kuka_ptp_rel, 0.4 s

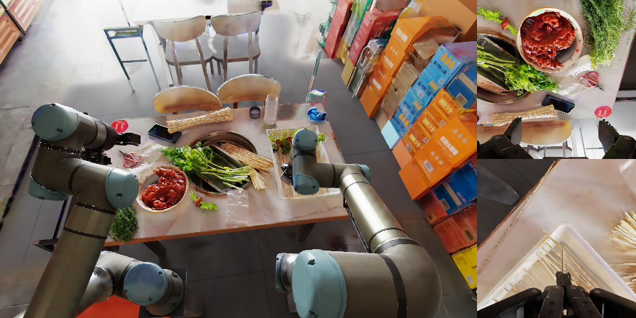R joints 84 -103 133 -125 -92 36, 373 -220 126, 8 -3 -100, 67 75 3, 2. L joints 72 -127 111 -104 -81 -14, 376 368 427, 50 1 -87, 0 100 1, 88. Camera -142 2 1067, 56 0 -83, -4 -100 -3

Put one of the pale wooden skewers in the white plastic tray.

R: PTP_REL {A1 -8.12, A2 1.64, A3 0.78, A4 -4.55, A5 2.38, A6 -34.61}
R: GRIP(0.0)
